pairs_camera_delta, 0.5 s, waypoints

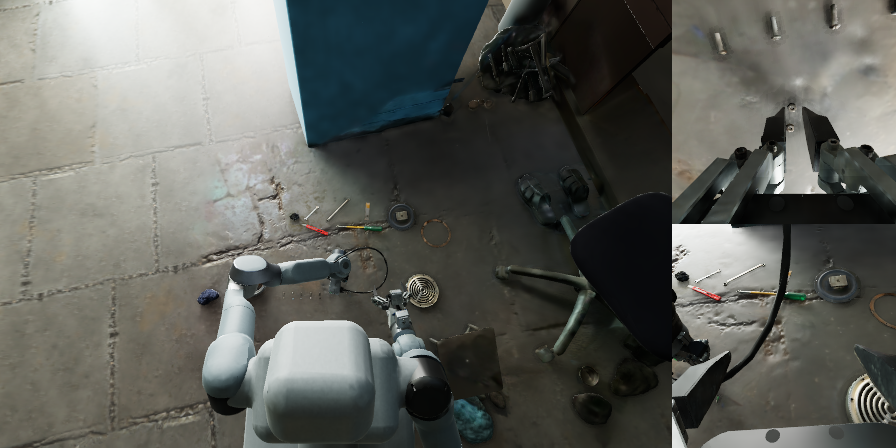R 197 229 1324, -10 -57 82, 99 -14 3, 101. L 6 250 1547, 0 32 95, -99 -16 5, 15. Camera 1554, 0 -33 -94

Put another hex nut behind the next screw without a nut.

L: position x=+1 y=+1 z=+1 rotation rx=-0.1 ry=+0.2 rz=+0.2 grip=-5
